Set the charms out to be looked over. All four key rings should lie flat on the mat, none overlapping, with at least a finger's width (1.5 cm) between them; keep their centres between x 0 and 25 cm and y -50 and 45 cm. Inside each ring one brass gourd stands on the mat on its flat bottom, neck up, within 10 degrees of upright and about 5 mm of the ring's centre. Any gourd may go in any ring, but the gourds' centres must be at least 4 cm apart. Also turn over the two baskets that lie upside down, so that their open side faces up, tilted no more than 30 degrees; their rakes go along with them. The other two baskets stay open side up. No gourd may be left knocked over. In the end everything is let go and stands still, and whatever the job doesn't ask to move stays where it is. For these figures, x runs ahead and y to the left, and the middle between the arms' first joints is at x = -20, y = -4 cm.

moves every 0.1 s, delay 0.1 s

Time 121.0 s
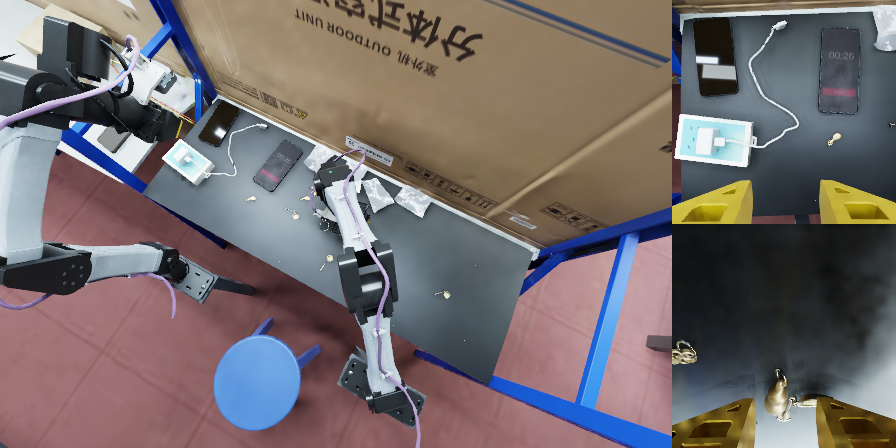C575 R522711299539589478548500588023 L420635338525587542586499450026

R501506495499504501500
R501505495499504501500
R502505494498504501500
R502504494498504501500
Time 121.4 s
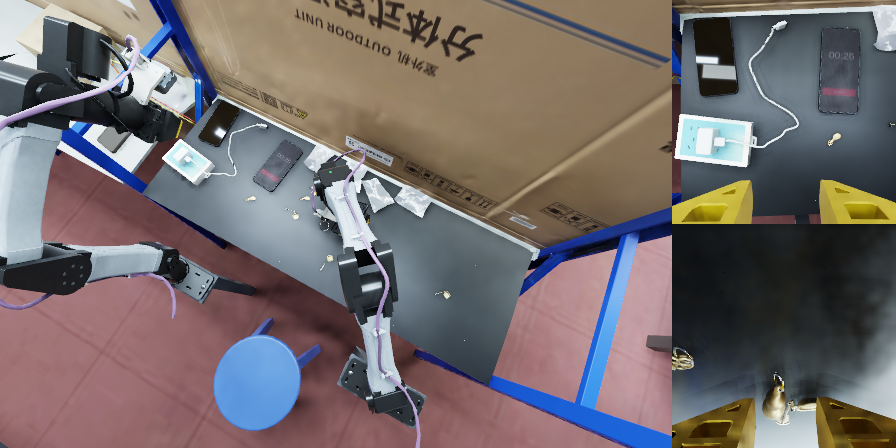C575 R522711299539589478549500587023 L420635338525587542586499450026

R500504495499503501500
R500503496
R500501498
hold
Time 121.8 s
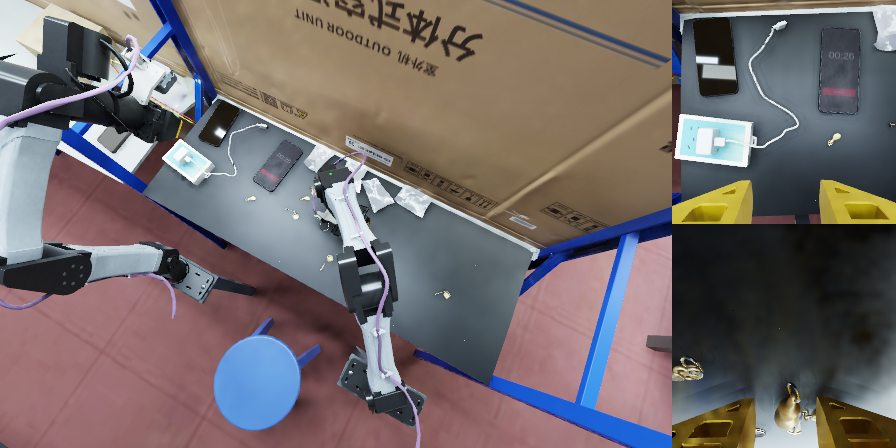C575 R522713297539589476550501586023 L420635338525587542586499450026

R500498501
R500498502
R500498502500500500495
R500498502500500500495
R500498502500500500494
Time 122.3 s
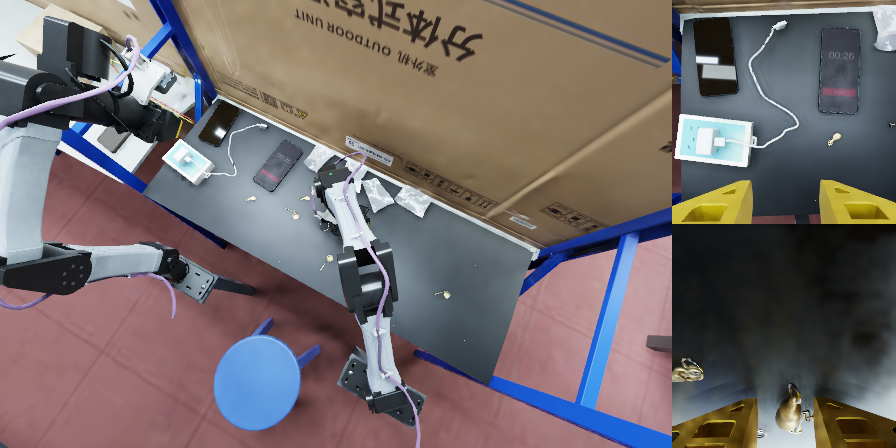C575 R522713297538589476551501586020 L420635338525587542586499450026

R500498501500500500494
R501499501500500500494
R501499500500500500495
R501499500500500500495
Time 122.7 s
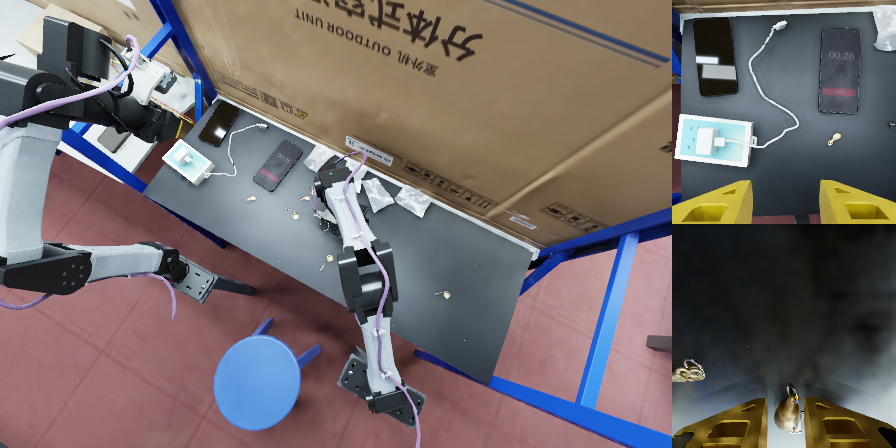C575 R521712298538590476551501586011 L420635338525587542586499450026

R501499500500500500495
R500499500500500500495
R500499500500500500495
R500499499500500500495
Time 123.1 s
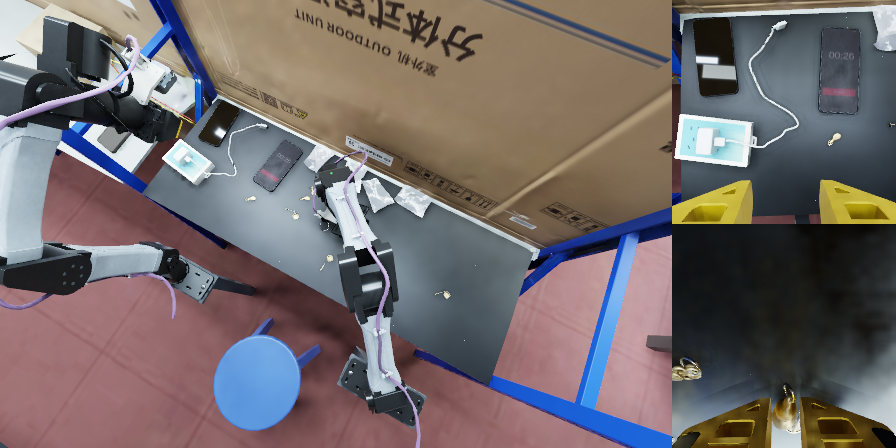C575 R522712298538590477551501586008 L420635338525587542586499450026

R500492499500500499507
R500484499
R497475498502502504500
R495468496504505508500
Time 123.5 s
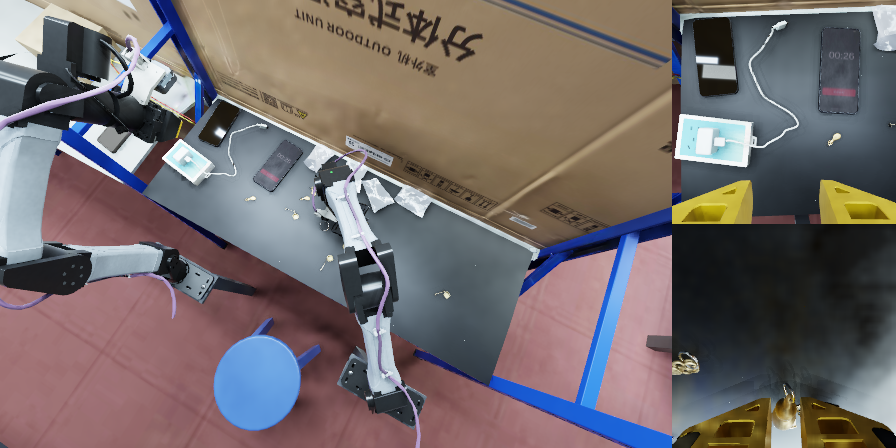C575 R521711299537590478551500586008 L420635338525587542586499450026

R492468494508509513500
R489465495512511517500
R485469497516513519500
R482477504520513521500
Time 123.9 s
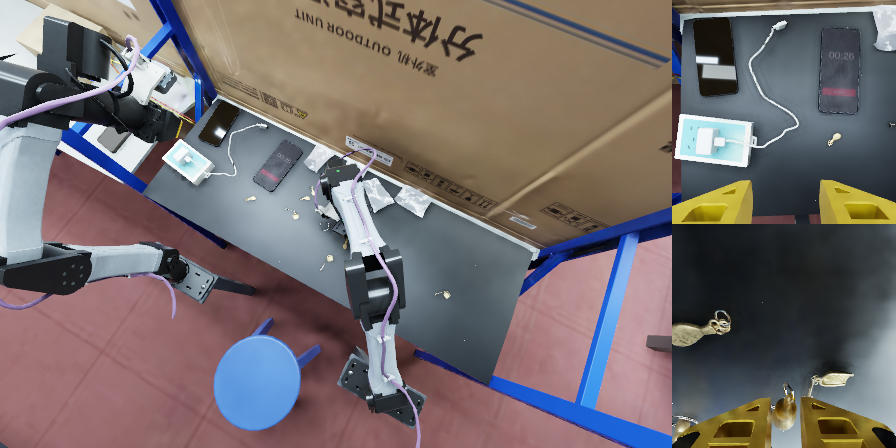C575 R520706296526594478558503582008 L420635338525587542586499450026

R479485507521514521500
R478488510523514521500
R478488514525514521500
R477487517527514521500
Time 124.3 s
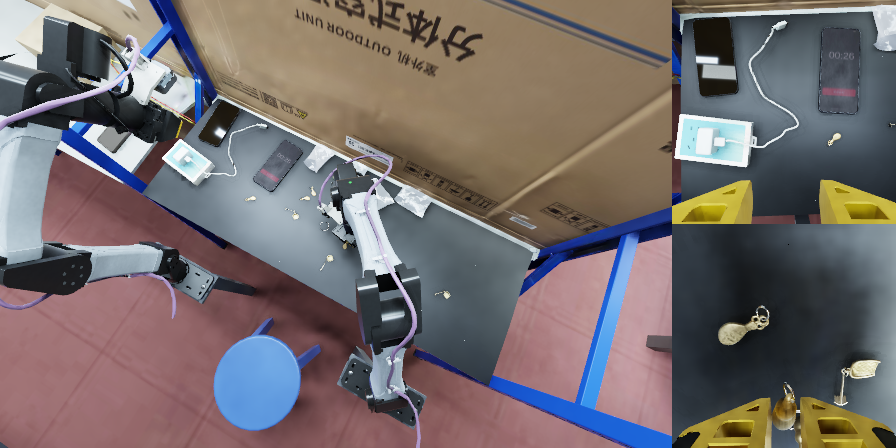C575 R517704293508599488568504573008 L420635338525587542586499450026

R478485520528514520500
R478485522529514520500
R478484523530514519500
R478483523531514519500
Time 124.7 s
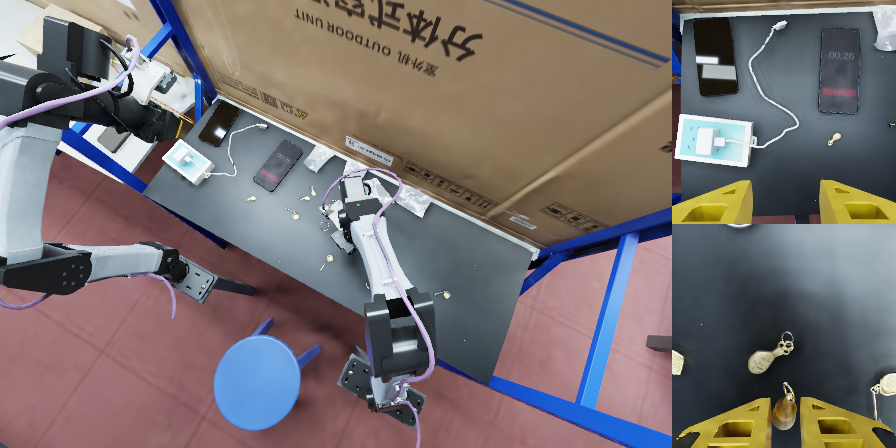C575 R512705292492600504577504564008 L420635338525587542586499450026

R478481524532514518500
R477478526533514518500
R476476528535514517500
R476474528535513517500
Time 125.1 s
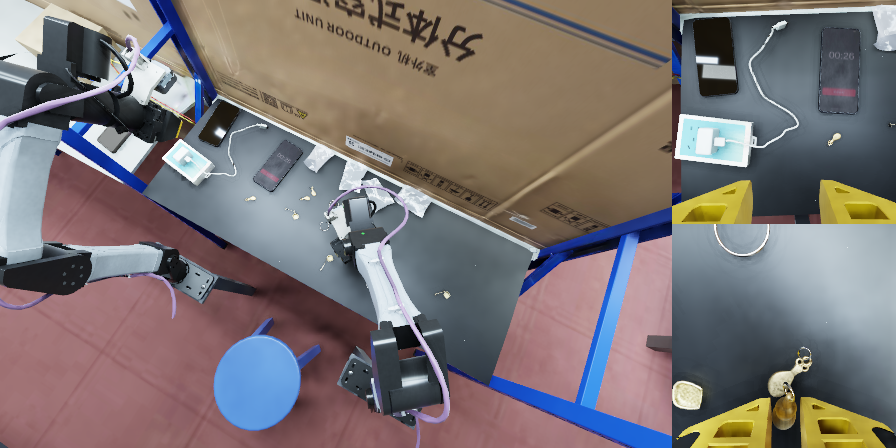C575 R510706291483595525586502551008 L420635338525587542586499450026

R474472528536512516500
R474469528537512515500
R476467528538512514500
R478465528539513513500
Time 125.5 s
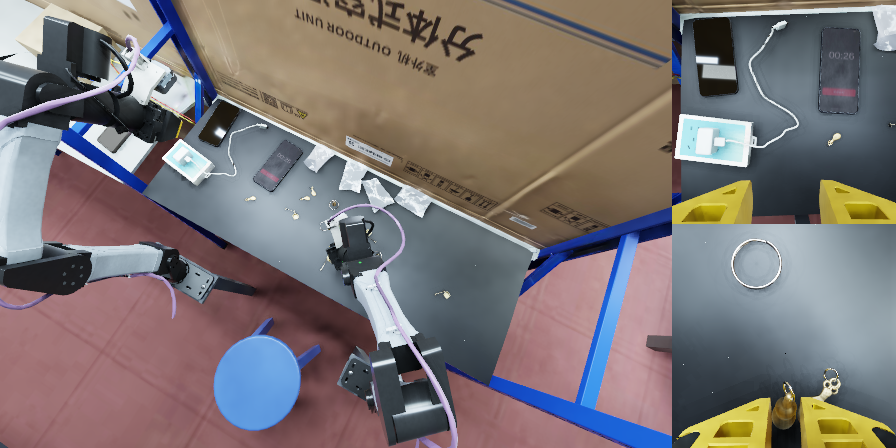C575 R505708291477586545591503541008 L420635338525587542586499450026

R481463529539514512500
R483460529540515512500
R485459527539515511500
R486460525537515511500
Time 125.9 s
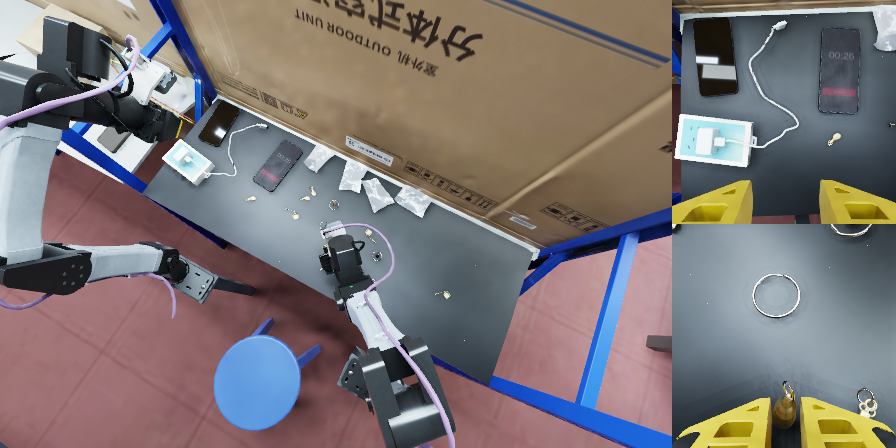C575 R500709292478573565595501532009 L420635338525587542586499450026

R488464523534513510500
R491468519531512509500
R494471516527511508500
R495471515525509507500
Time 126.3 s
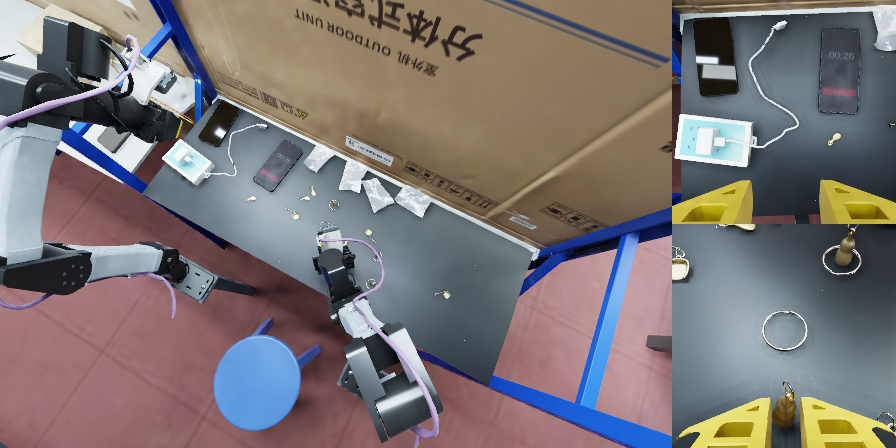C575 R497709295483557580598498522009 L420635338525587542586499450026

R495470514522507507500
R496473511519505506500
R497476509516504506500
R497480507514503505500
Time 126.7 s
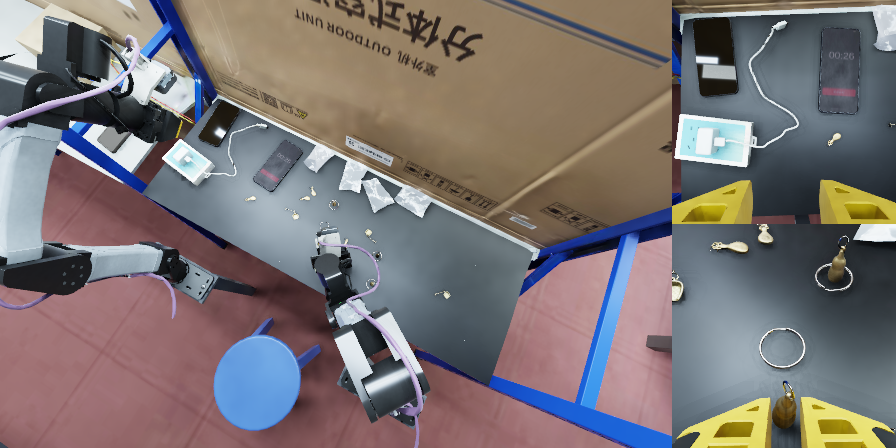C575 R497709297485551585598498518009 L420635338525587542586499450026

R497480505513502505500
R497478504512502505500
R497479503511502504500
R497478503510502504500
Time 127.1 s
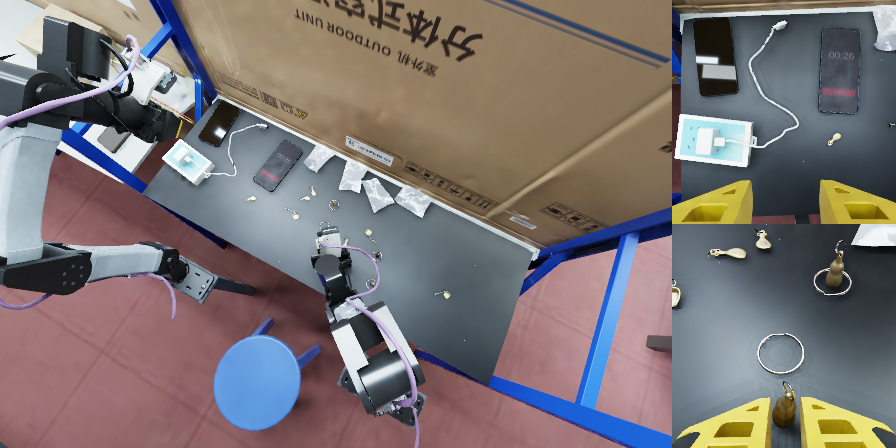C575 R497709297485549586598499517009 L420635338525587542586499450026

R497478503510502504500
R497479503510502504500
R497479504510501504500
R497479506510501504500
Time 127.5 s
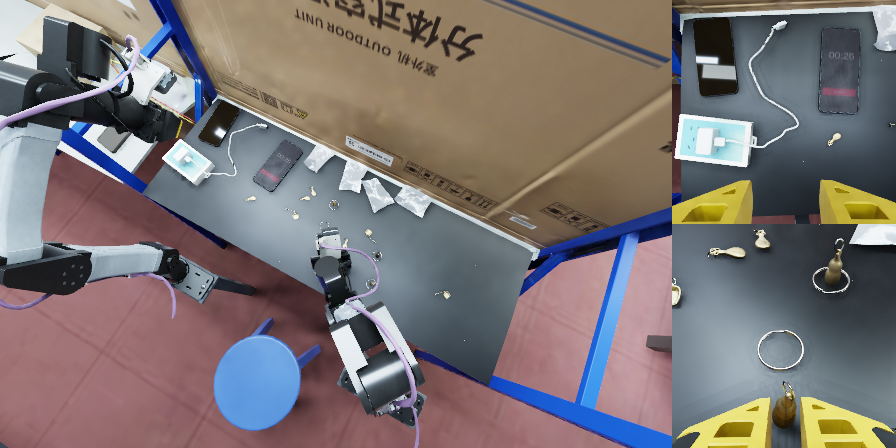C575 R497709297486547587599498517009 L420635338525587542586499450026

R497480507509501504500
R497483506507500503500
R497488504505500502500
R499493502
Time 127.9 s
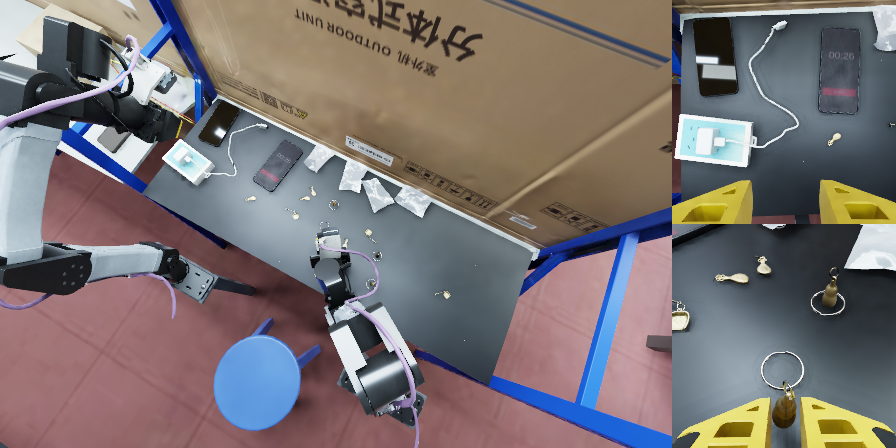C575 R496706298486542590599500516008 L420635338525587542586499450026

R499495501
R499498500
hold
hold
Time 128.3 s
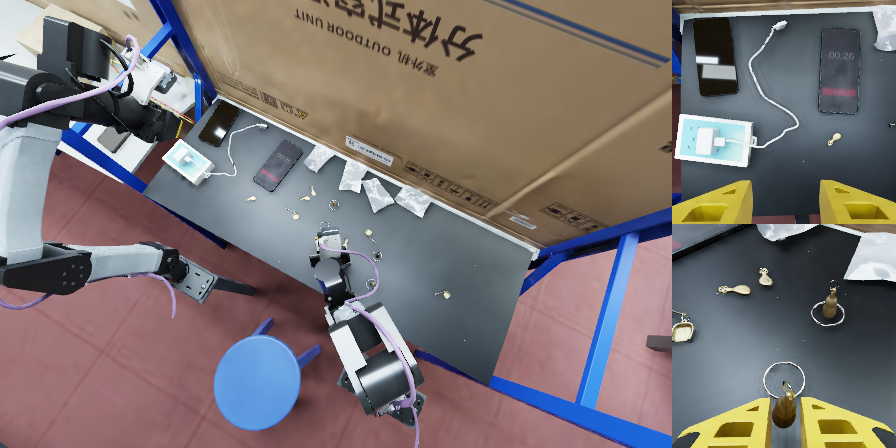C575 R496704299486540591599500516008 L420635338525587542586499450026

R499501507
R498502514499499500500
R497502519
R496505522
R498513519497499499500
R499521515494498498500
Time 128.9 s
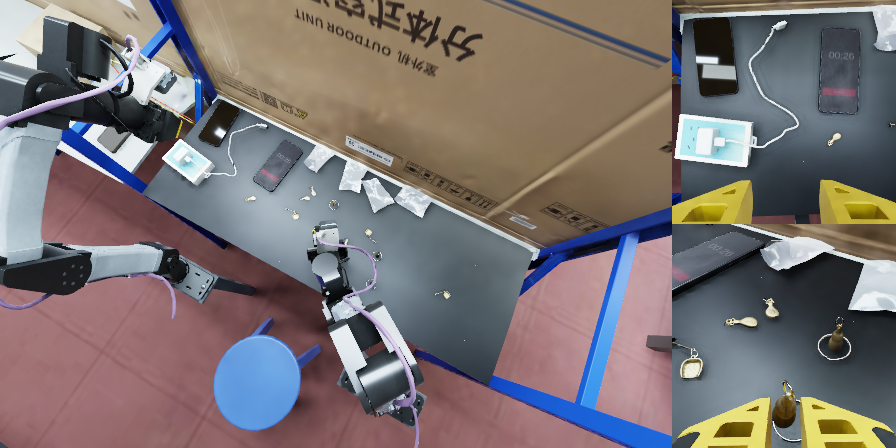C575 R494700303485535593599502515008 L420635338525587542586499450026

R500524509494498497500
R500523506494498498500
R501525504494498498500
R500523504495498498500
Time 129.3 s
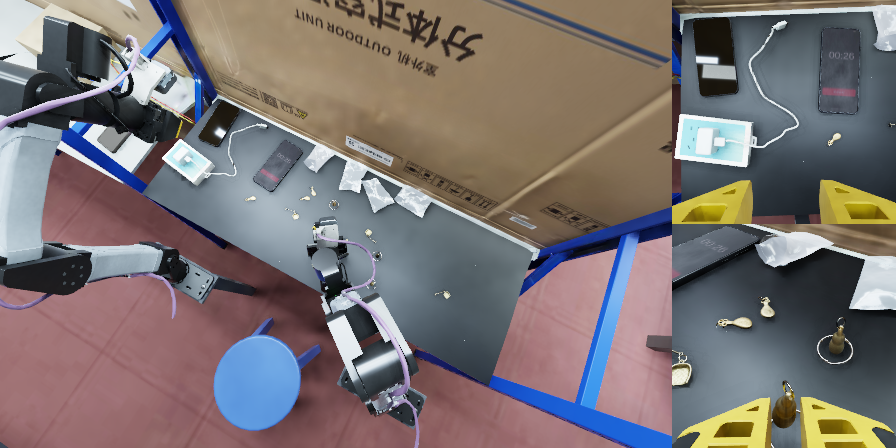C575 R494703305486537592599501514008 L420635338525587542586499450026

R500520504496498498500
R500516506498498499500
R499513506
R499512506
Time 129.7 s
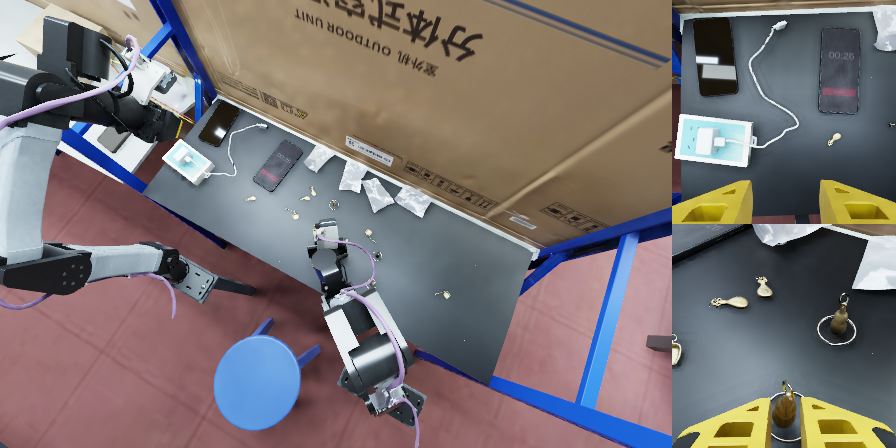C575 R495707305487539591599501514008 L420635338525587542586499450026

R499511506
R499511506
R499511506
R499510506498498500500
